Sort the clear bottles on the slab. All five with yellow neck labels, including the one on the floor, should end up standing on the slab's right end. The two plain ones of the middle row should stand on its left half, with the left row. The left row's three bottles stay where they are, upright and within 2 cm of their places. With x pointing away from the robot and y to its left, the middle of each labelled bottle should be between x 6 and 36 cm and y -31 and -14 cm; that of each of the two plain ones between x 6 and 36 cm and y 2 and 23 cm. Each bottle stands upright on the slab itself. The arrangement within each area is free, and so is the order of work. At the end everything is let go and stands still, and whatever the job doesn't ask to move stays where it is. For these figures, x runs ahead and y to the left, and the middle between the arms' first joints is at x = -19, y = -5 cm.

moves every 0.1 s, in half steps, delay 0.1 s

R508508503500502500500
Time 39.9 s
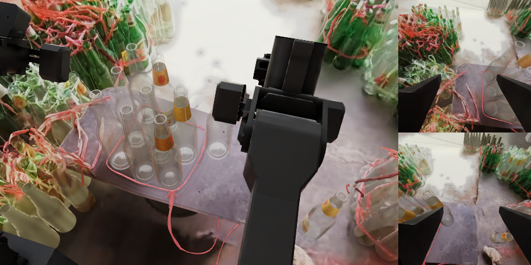C555 R536605339518564575597499477087 L425608370522564574596497473087

R533532508498510501500
R567562514495518503500
R595592511493526504500
R616614500493532504500
R629630481493538504500
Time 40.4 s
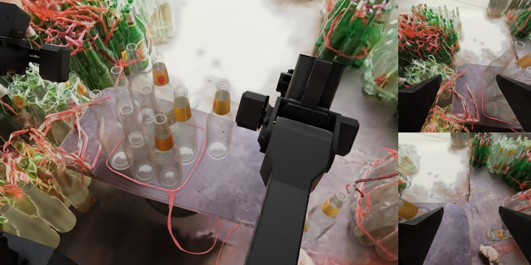C555 R550619341527567570593500464086 L425608370522564574596497473086

R627638459492538506500
R616634438492538506500
R598622427494536505500
R575606427496530504500
R552580438496524504500
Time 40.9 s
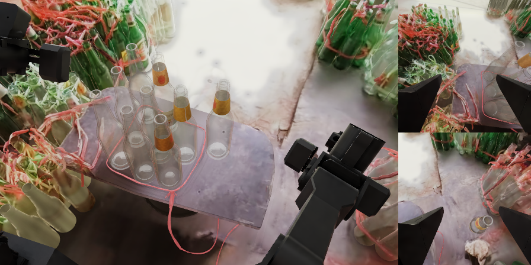C555 R578651327544572554577500436086 L425608370522564574596497473086

R530548461496514502500
R510520484
R503504496
hold
hold
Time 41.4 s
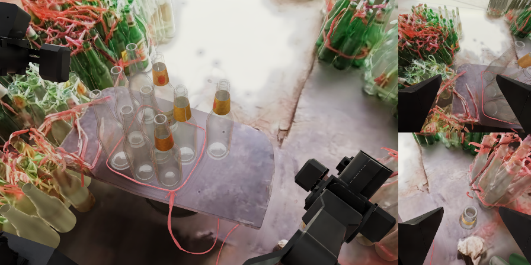C555 R584659320548573549571500430086 L425608370522564574596497473086

hold
R505508506501500502462
R512516512500500500462
R512512510500500500475
R507516505
R504524504500500500508
R504522503
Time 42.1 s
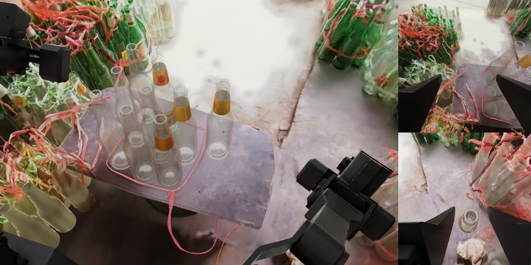C555 R586663322548573548571500430049 L425608370522564574596497473086

R500522500
R500524500
R500522500
R502516499
R500516500
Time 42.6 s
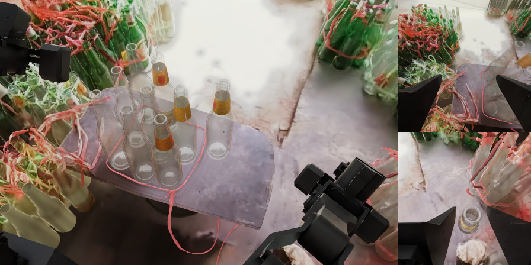C555 R586668322548573548571500430048 L425608370522564574596497473086

R500512500500500500485
R500506500500500500485
R500500500500500500463
R499502498500500500470
R500496500500500500474
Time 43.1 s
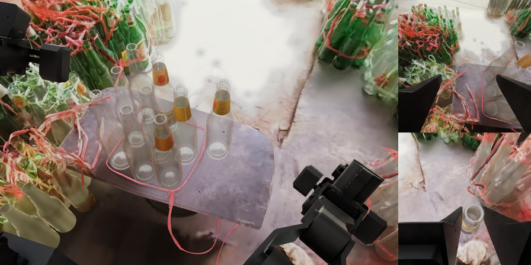C555 R586670322547573549571501430026 L425608370522564574596497473086

R500494500500500500475
R500482500500500500475
R500472500
R503466501
R504466503
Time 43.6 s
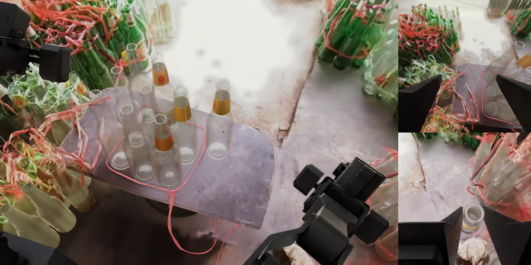C555 R585667321547574548571500430026 L425608370522564574596497473086

R503464501
R501466502
R501478502
R502490504
R503496501
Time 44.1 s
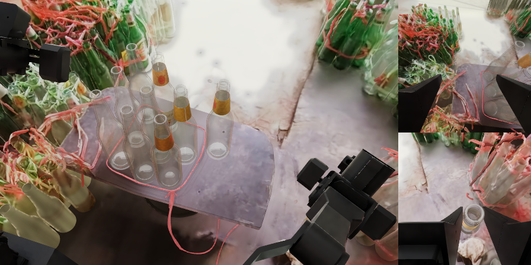C555 R585661321547574548571500430026 L425608370522564574596497473086

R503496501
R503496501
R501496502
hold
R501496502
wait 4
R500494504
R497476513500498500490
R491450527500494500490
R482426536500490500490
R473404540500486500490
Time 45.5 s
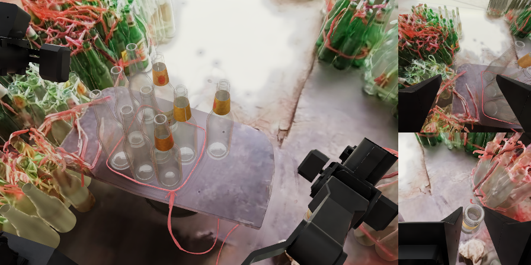C555 R585654325546574549573500432026 L425608370522564574596497473086

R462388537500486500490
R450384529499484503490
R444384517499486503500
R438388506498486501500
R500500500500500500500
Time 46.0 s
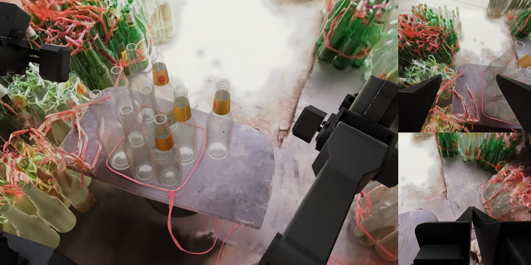C555 R574625333540573556581500442000 L425608370522564574596497473086

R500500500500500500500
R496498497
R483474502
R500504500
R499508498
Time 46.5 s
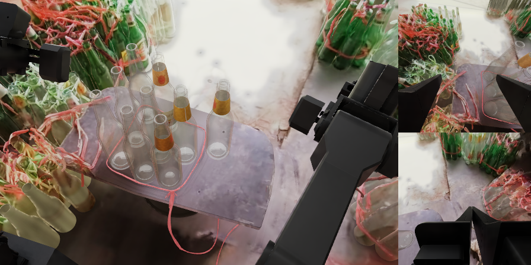C555 R573621334539572557582500443000 L425608370522564574596497473086

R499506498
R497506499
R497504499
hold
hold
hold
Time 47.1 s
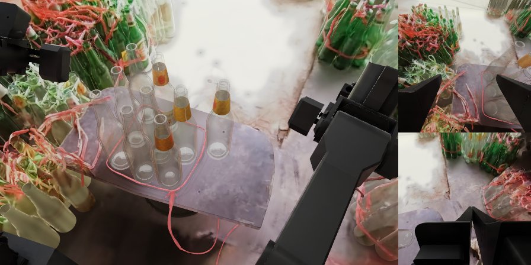C555 R573622334539573556582500443000 L425608370522564574596497473086

hold
R500500500500500500540
R500500500500500500540
R502500499500500500540
R500500500500500500540
R500500500500500500522
R500500500500500500510
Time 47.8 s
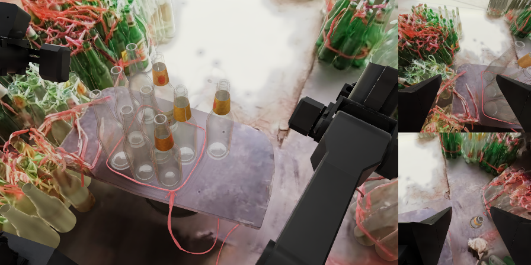C555 R573622334539573556582500443066 L425608370522564574596497473086

hold
hold
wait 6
R505508502
R517530503500504500500
R529562504500506500500
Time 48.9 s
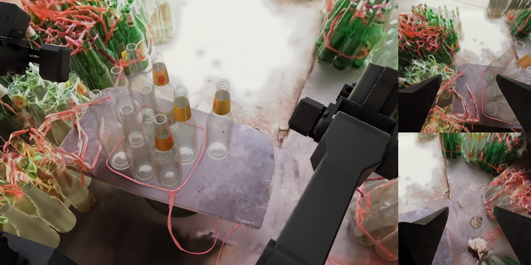C555 R573623334539573556582500442070 L425608370522564574596497473086

R538588501500508500500
R540604496500510500500
R536608487500510500500
R530604479500510500500
R523594475500508500500
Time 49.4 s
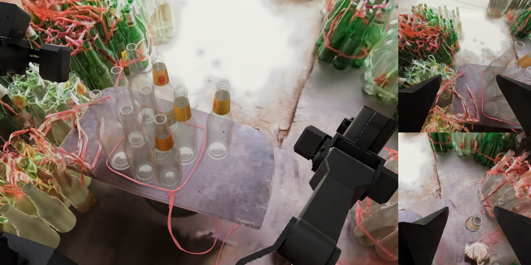C555 R582647332543573553577500437070 L425608370522564574596497473086

R515572477500506500500
R506544486
R502518495
hold
hold
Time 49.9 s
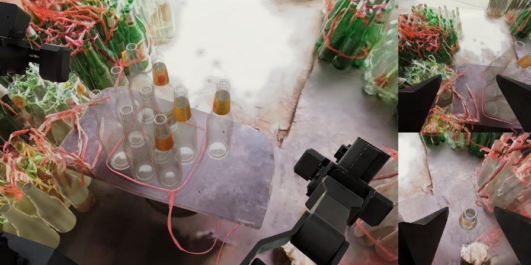C555 R584659327545573551575500433070 L425608370522564574596497473086

hold
hold
R503510501500502500478
R504522504500502500478
R502520504500500500491
R502522504498500501509
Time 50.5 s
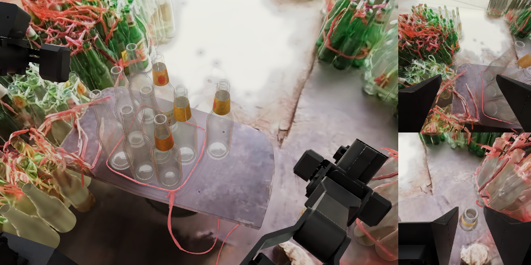C555 R585662328545573551575500433045 L425608370522564574596497473086

R504524504
R504522503
R504522503
R504524504
R502524504
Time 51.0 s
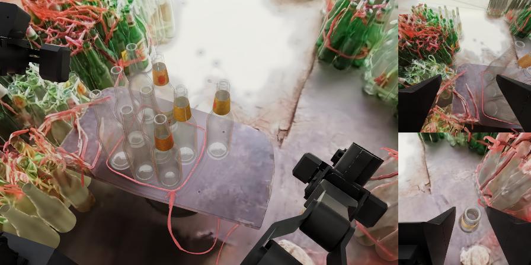C555 R586667329545573551575500433048 L425608370522564574596497473086

R501518502
R498516501
R499512498500500500485
R499506498500500500485
R500502500500500500462
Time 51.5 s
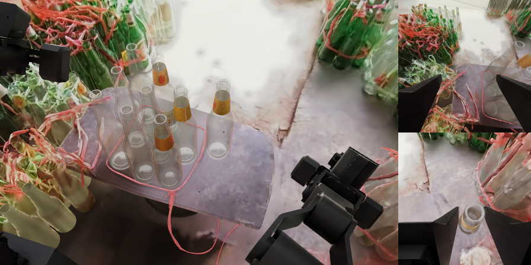C555 R586670329545573551575500433034 L425608370522564574596497473086

R500500500501500502469
R499498498500500500473
R499494498500500500474
R498484501500500500474
R501472502
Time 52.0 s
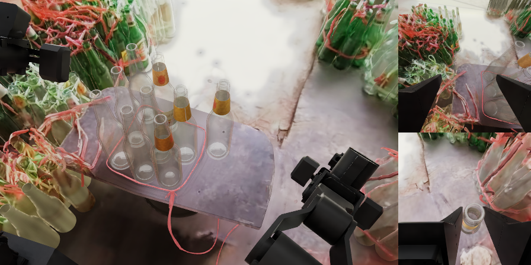C555 R586670329545574550574500433026 L425608370522564574596497473086

R501466502
R503466501
R501466502
R501466502
R501476502
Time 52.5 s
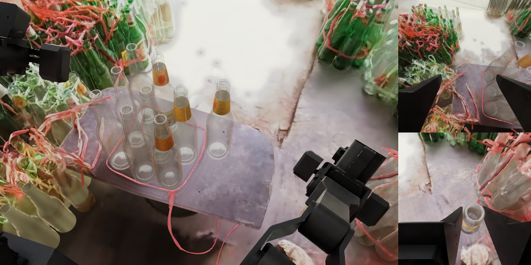C555 R585663329545574550574500433026 L425608370522564574596497473086

R501490502
R501496502
R501496502
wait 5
R500494504
R497476513500496500490
R492448524500494500490
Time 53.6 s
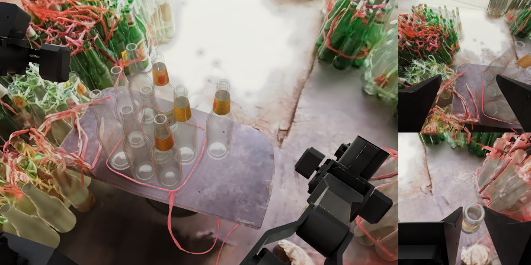C555 R586661330545574551575500433026 L425608370522564574596497473086

R479426530498490501490
R470404535500488500490
R463390529500488500490
R453380521500488500490
R445378511500486500490
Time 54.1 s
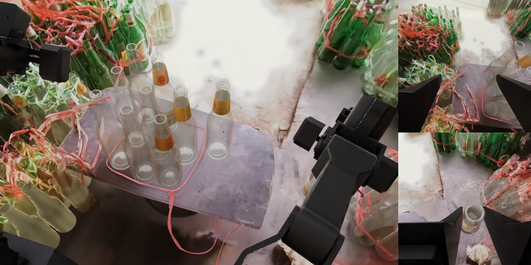C555 R580639337540574554580500440026 L425608370522564574596497473086

R440384501500486500490
R440394492500488500490
R445410485500490500490
R459434485500492500490
R476462487
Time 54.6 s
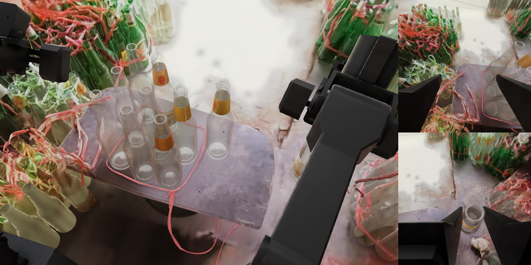C555 R566612337534574558586500449026 L425608370522564574596497473086

R488486495
hold
hold
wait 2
R470502515500490500490
R399506543500468500490
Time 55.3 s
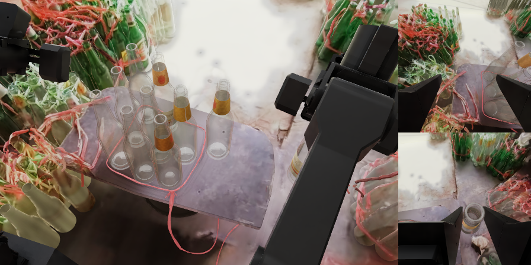C555 R564609336534574559587500450026 L425608370522564574596497473086

R341510557498452501490
R356510542500456500490
R432506516500480500490
R487502502
hold
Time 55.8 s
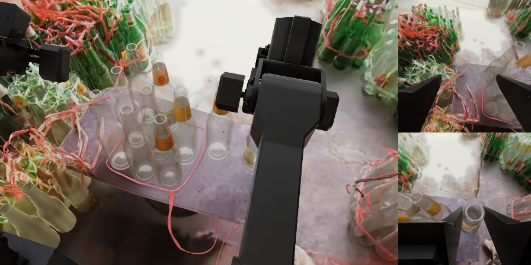C555 R537611346516574566597501476026 L425608370522564574596497473086

hold
hold
hold
R500510500
R500522500
R500530500
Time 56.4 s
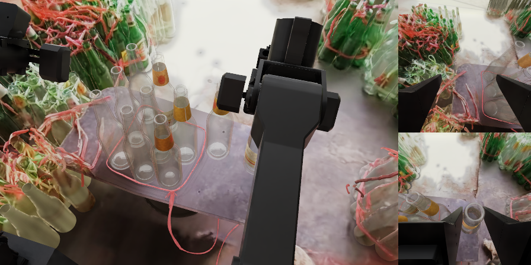C555 R538611346517574566597500475026 L425608370522564574596497473086

R500528500
R500520500
R500516500
R500510500
R500508500
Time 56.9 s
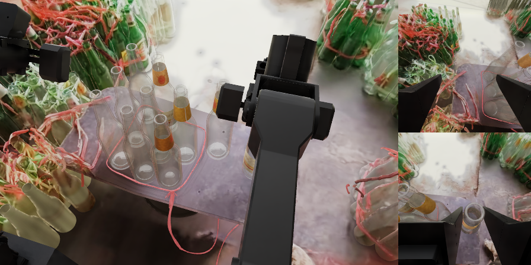C555 R538617346517574565597500475026 L425608370522564574596497473086

R500506500
R500504500
R500502500500500500522
R500502500500500500522
R499492498500500500521
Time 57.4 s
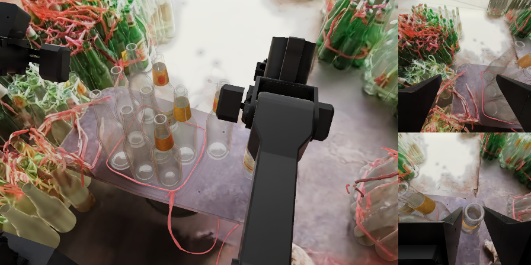C555 R538617346517573566597500475036 L425608370522564574596497473086

R500484496
R500478496
R500476496
R500478496
R500478496
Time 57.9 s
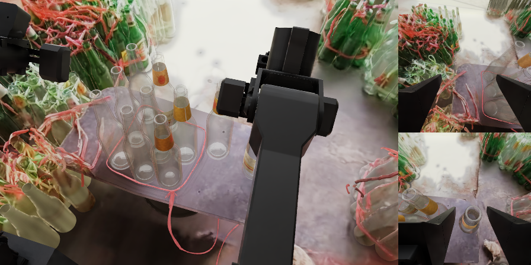C555 R538613345517573566597500475048 L425608370522564574596497473086

R498478496
R498478496
R501478497
R501478497
R499488498
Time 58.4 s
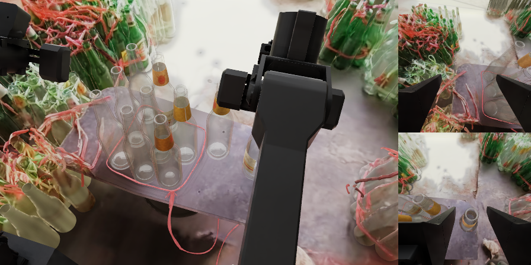C555 R538607344517573566597500475048 L425608370522564574596497473086

hold
hold
hold
R485502501498496501500
R445502505498484501500
R394502506500468500500
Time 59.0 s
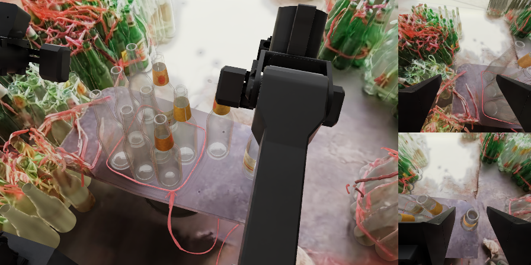C555 R535606344515573566597500477048 L425608370522564574596497473086

R353502497500456500500
R334502484500448500500
R331504470500448500500
R348506459500452500500
R381504458500460500500
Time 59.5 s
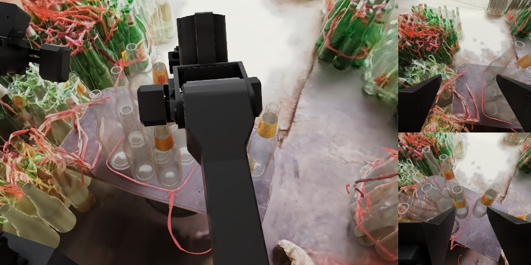C555 R497606341488573567599501517048 L425608370522564574596497473086

R429504470500476500500
R471502486499490498500
R496502497
hold
hold
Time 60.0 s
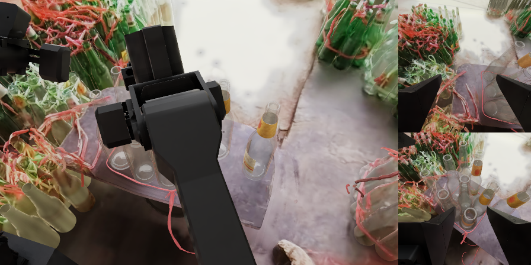C555 R484607336478573564595500532048 L425608370522564574596497473086

hold
hold
R498512501
R497524504
R496530506
R496528506
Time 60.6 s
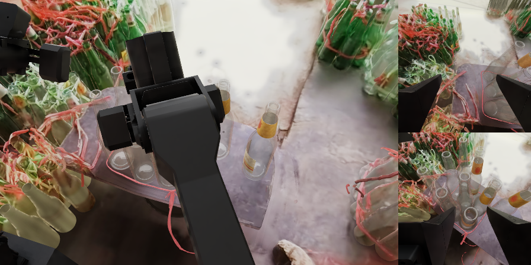C555 R484610337478574564595500532048 L425608370522564574596497473086

R498528505
R498528505
R499524503
R500518500
R500510500501498502485
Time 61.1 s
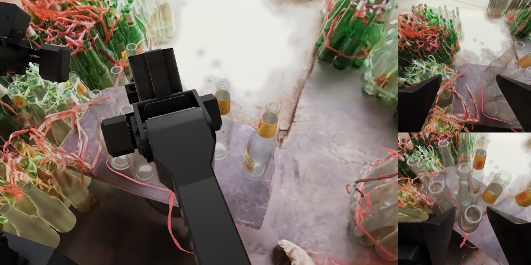C555 R483616338479574564595500532048 L425608370522564574596497473086

R501504502501500502485
R500500500500500500463
R499498498500500500469
R502496499500500500474
R503492501500500500474
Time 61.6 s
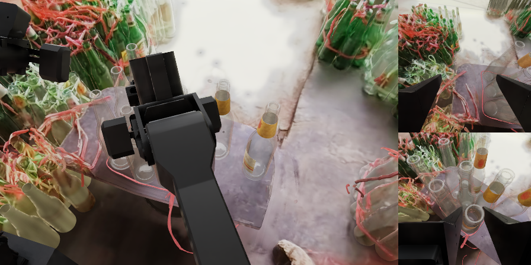C555 R483617338478573564595501532026 L425608370522564574596497473086

R502482499502500499474
R499472498
R498466501
R500466500
R500468500
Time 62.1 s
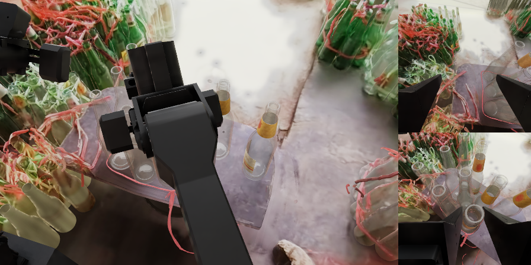C555 R483612338478574564595501532026 L425608370522564574596497473086

R500468500
R500466500
R499468498
R499468498
R500480500
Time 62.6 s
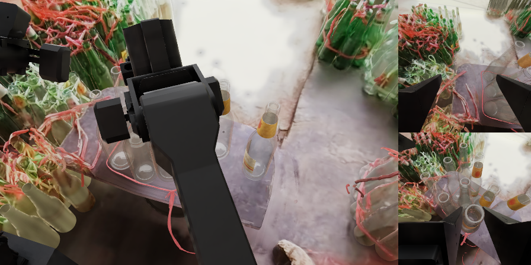C555 R483605338478574564595501532026 L425608370522564574596497473086

R500490500
hold
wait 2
R521500498500506500490
R574508492500522500490
R632518477500540500490
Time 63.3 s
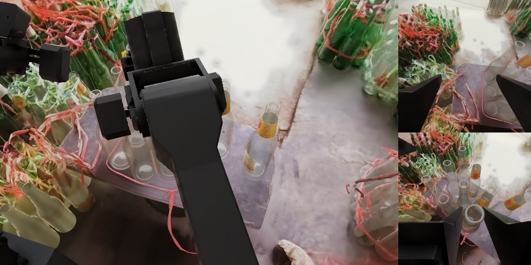C555 R487604338480574565596501529026 L425608370522564574596497473086

R665526459500554500490
R663528442500556500490
R634528438500550500490
R582518455500532500490
R532508480500514500490
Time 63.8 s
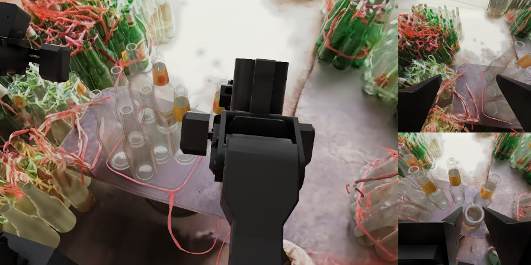C555 R523610326509574567599500487026 L425608370522564574596497473086

R504500496
hold
hold
hold
hold
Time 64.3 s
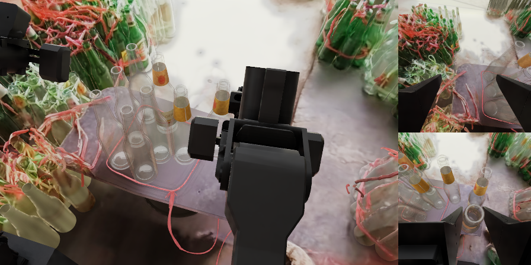C555 R525610324511574567599500484026 L425608370522564574596497473086

R500510500
R500520500
R501528502
R501526502
R501520502
R500514500
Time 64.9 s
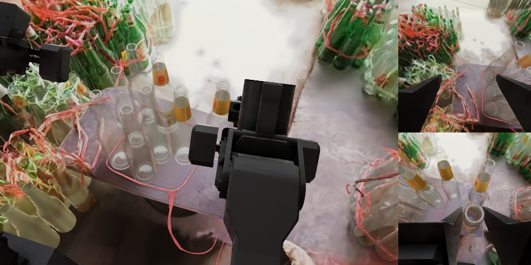C555 R525615324511574567599500484026 L425608370522564574596497473086

R500510500
R500508500
R498504501
R498504501
R498504501500498500522
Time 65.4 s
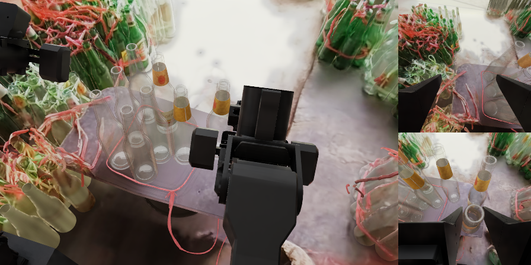C555 R525617324511573567599500483026 L425608370522564574596497473086

R500502500500500500522
R501490497500500500521
R499480494
R499474494
R499474494
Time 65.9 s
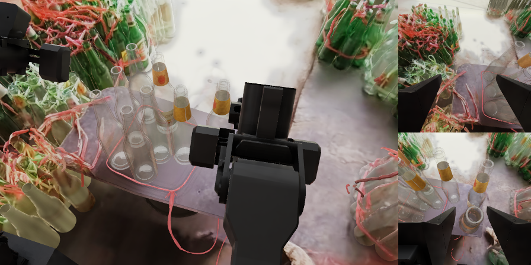C555 R525615324511573568599500483048 L425608370522564574596497473086

R500476496
R500476496
R500476496
R499476494
R501484497
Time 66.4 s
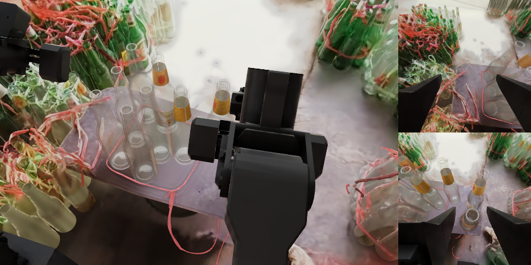C555 R525608323511573568599500483048 L425608370522564574596497473086

R500494500
hold
hold
hold
R490498516500494500500
R465492555500484500500
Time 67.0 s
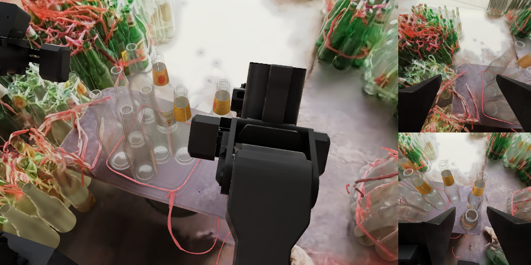C555 R525606322511573568599501483048 L425608370522564574596497473086

R425486602500470500500
R390492630500460500500
R368502630500458500500
R370512607500464500500
R406510567500476500500
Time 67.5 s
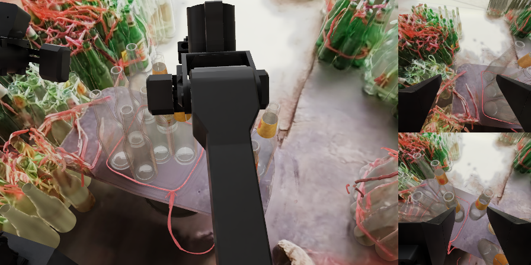C555 R501606349492573568599500512048 L425608370522564574596497473086

R461504528500490500500
R492502506
hold
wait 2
R500512504
R498524505
